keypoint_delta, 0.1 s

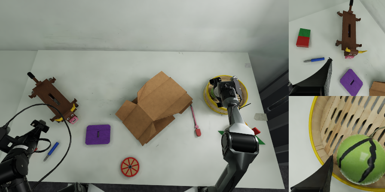R 380 871 422, 22 92 33, 24 28 -93, 97. L -415 644 152, -31 74 60, 62 -33 71, 100. Camera 943, -1 91 43, 100 2 0

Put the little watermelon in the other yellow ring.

R503510506500494509504500502 L500500500
